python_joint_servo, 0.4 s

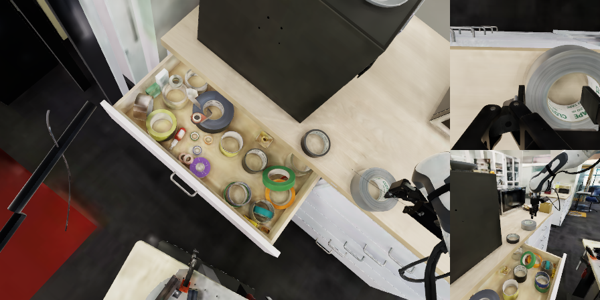R joints -17 28 -11 -104 7 131 -19, 574 -289 95, -1 -1 -100, 20 98 -1, 62. Camera 252 233 811, 29 -1 -96, 45 -88 15
arm.servo_j([-0.291, 0.486, -0.188, -1.818, 0.114, 2.280, -0.324])
arm.gripper.move(0.062)

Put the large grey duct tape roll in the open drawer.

arm.servo_j([-0.318, 0.591, -0.177, -1.690, 0.147, 2.259, -0.341])
